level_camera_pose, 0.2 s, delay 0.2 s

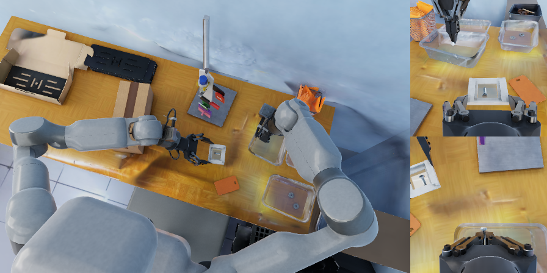R 202 1188 346, -17 98 8, 46 1 89, 4. L 23 1201 281, 76 64 -10, -13 0 -99, 74. Camera 1282, 0 96 28, 100 0 0
R551797337483598508546501589004 L506800320576564490487500401074

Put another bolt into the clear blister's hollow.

R526793324479598504524501597000 L506800320576564490487500401033
